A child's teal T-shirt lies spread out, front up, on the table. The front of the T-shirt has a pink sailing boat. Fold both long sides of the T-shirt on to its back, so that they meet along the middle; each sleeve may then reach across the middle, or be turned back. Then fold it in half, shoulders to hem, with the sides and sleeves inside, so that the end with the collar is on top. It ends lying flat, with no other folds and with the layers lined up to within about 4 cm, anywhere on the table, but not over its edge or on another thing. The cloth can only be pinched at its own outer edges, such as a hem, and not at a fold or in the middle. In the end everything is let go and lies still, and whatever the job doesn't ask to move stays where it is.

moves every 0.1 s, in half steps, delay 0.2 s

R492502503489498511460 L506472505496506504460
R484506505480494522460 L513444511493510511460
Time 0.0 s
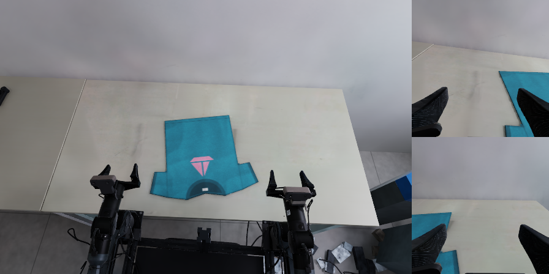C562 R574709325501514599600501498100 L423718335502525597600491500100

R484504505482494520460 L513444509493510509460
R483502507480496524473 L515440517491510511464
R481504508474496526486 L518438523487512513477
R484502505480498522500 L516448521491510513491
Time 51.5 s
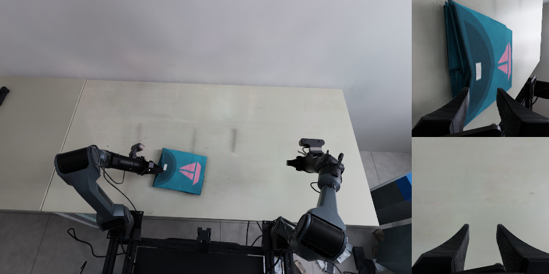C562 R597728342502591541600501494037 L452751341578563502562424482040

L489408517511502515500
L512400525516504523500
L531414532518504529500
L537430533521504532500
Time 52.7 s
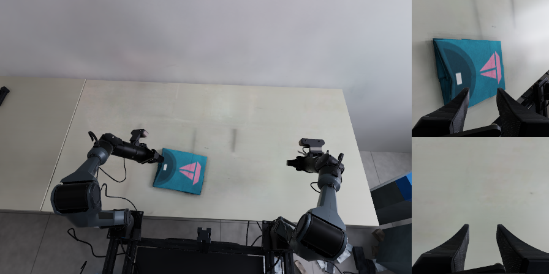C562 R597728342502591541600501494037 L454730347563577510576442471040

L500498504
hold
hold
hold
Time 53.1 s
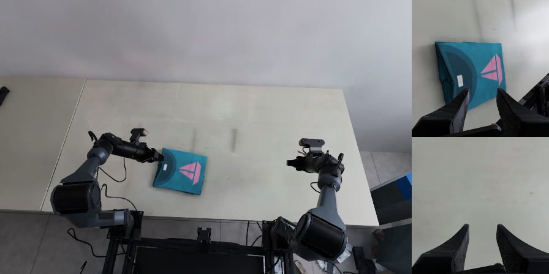C562 R597728342502591541600501494037 L454730347563577511576442471040

hold
hold
hold
hold
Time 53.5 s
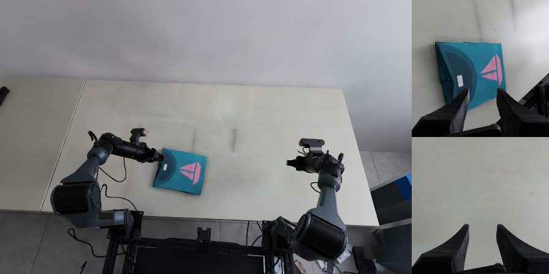C562 R597728342502591541600501494037 L454730347563577511576442471040

hold
hold
hold
hold
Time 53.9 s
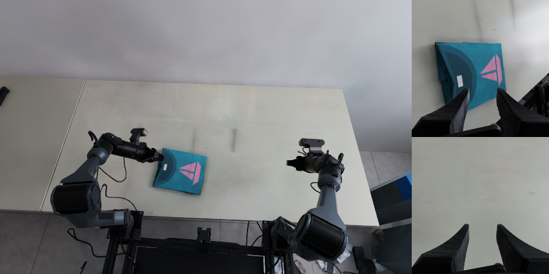C562 R597728342502591541600501494037 L454730348563577511576442471040

hold
hold
hold
hold
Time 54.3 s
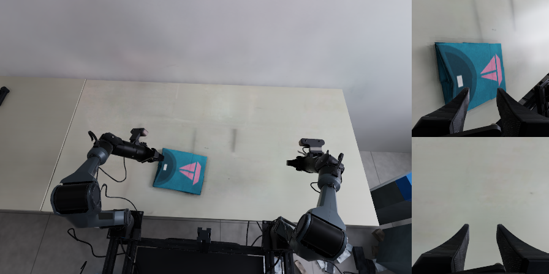C562 R597728342502591541600501494037 L454730348563577511576442471040

done
